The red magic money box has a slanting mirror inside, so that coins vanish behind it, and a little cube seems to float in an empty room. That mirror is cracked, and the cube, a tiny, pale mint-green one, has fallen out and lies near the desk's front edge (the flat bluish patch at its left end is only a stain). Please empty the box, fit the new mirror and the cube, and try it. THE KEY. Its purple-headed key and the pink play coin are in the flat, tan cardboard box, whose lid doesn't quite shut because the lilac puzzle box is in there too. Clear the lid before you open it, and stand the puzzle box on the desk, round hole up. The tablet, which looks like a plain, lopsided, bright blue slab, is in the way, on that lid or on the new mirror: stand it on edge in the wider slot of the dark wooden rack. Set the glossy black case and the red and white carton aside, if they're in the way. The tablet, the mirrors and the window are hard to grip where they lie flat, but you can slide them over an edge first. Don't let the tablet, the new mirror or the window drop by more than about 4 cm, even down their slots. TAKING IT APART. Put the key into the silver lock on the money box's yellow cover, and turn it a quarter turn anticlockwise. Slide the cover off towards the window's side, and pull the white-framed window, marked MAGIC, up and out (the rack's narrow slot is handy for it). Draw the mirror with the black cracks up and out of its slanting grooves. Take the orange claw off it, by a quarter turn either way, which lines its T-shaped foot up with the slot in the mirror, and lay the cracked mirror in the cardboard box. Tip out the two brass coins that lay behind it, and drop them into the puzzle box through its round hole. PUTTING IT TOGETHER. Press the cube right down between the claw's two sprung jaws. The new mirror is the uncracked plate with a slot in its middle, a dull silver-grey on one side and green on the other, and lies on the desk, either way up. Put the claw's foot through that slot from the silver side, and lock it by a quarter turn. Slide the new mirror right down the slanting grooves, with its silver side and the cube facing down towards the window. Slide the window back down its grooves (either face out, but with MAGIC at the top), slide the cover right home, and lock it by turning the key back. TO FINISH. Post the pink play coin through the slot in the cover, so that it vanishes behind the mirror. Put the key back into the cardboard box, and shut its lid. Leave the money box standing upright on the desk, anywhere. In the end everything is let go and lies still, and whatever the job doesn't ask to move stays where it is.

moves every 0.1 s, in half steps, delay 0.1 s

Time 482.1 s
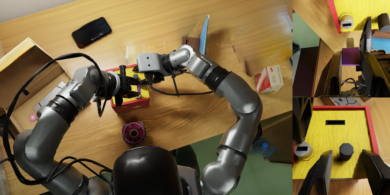C579 R491703303421558483480501598036e558664277 L496692291559581504489502599021e448638251

R520470504
R520468502
R518468499
R518468499
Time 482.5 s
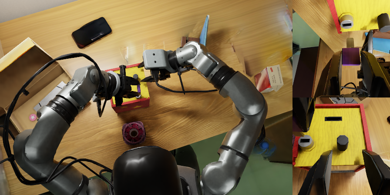C579 R495700304421559484481501598036e560662276 L496692291559581504489502599021e448638251

R514470499
R506478499 L491496505497486495490
R500486498 L482490507494474491490
R496488497 L476490508490464486490
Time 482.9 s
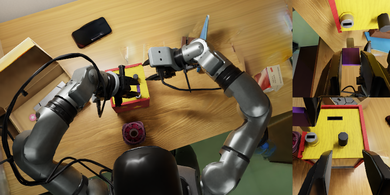C579 R498697305421559483480501598036e561661275 L495691291561579506486504599021e447638250

R496490497 L475492506488462486490
R496490497 L475496506486462485490
R496490497 L475496506486464487490
R496490497 L475498506486464487490
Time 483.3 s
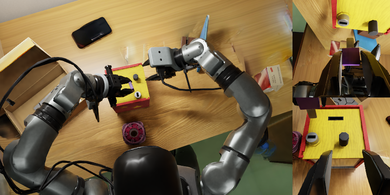C579 R498697305421559483480501598036e561660275 L490689293566573517462513591021e442639246

R496490499 L475498506486462485490
R496490499 L475500506484462485490
R496492497 L475502504484464485490
R496492499 L473504503484464487490e477520484
